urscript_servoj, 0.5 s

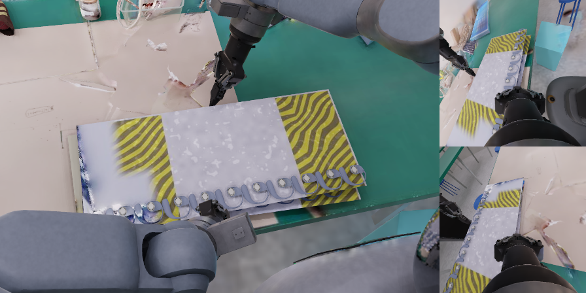R joints -151 -88 69 32 75 -5 -76, 551 -4 50, -34 36 -87, 94 14 -31, 0. L joints -15 -39 94 -136 -55 39 -34, 297 24 49, 43 -42 -80, -90 -21 -38, 0. Camera 37 199 861, 44 -21 -87, -23 -97 12
servoj([-2.6391, -1.5321, 1.2098, 0.5661, 1.3148, -0.0899, -1.3335]) # right
rq_move(255) # right
servoj([-0.2576, -0.6751, 1.6376, -2.3728, -0.9621, 0.6833, -0.5999]) # left
rq_move(255) # left

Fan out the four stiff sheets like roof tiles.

servoj([-2.6938, -1.5417, 1.2721, 0.4987, 1.2462, -0.0898, -1.3555]) # right
servoj([-0.3206, -0.7313, 1.7465, -2.3478, -1.0033, 0.6113, -0.6695]) # left
